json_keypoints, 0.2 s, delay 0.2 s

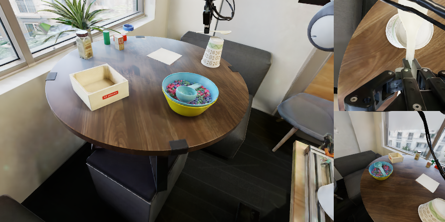R 661 -281 137, -14 -3 -99, -22 98 0, 9. Camera 413 519 393, 32 -67 -67, -85 -51 10
{"arm": {"points": [677.5, -277.3, 255.7, 663.8, -295.0, 136.9, 657.4, -266.6, 137.0]}}

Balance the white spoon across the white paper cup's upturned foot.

{"arm": {"points": [674.6, -267.9, 237.1, 660.0, -281.5, 118.3, 655.6, -262.0, 118.3]}}
